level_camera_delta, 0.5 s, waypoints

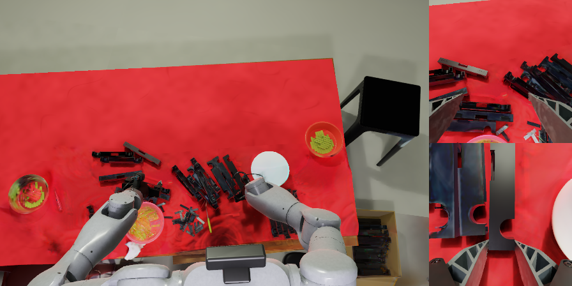R 115 1502 310, -11 97 22, 89 0 46, 29. L -269 1301 311, 16 79 59, 98 -4 -22, 83. Camera 1524, -1 94 34, 100 1 0

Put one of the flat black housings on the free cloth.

R505442489500500500471
